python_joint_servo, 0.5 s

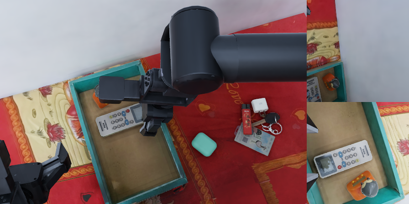R joints -66 -27 81 -103 -64 75 -1, 389 -16 82, 10 24 -97, 96 -29 2, 66. L joints 22 11 10 -160 24 79 5, 354 216 207, 80 -14 -59, -16 -99 3, 107. Camera 145 44 840, 34 -11 -94, -30 -95 0
right.servo_j([-1.150, -0.477, 1.418, -1.792, -1.111, 1.310, -0.013])
right.gripper.move(0.066)
left.servo_j([0.387, 0.197, 0.175, -2.790, 0.427, 1.376, 0.087])
left.gripper.move(0.107)

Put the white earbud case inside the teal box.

right.servo_j([-0.627, -0.853, 0.957, -2.112, -1.777, 1.206, -0.889])
right.gripper.move(0.067)
